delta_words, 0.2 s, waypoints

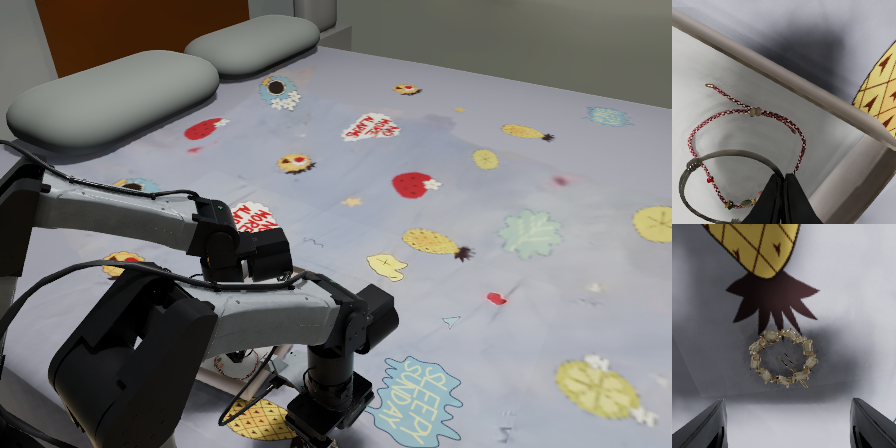R -8 659 434, -1 100 0, 65 0 76, 62. L -160 657 579, 3 100 -5, 6 -5 -100, 4. Camera 976, 0 57 82, 100 0 0

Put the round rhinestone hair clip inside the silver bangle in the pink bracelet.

R left 5 down 13 tipaway 2 open 1 L down 11 tipaway 0 close 4
